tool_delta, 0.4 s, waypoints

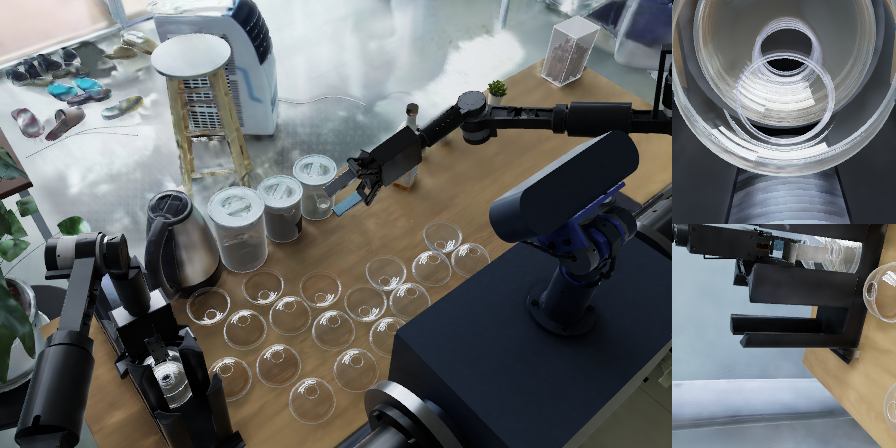R -8 809 785, -81 32 -49, 17 93 32, 83. L -329 1009 537, -2 100 -1, -82 -3 -57, 75. Camera 1114, 0 74 67, 100 0 0

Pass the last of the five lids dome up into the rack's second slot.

R500500500500500500501 L500500510500500500501
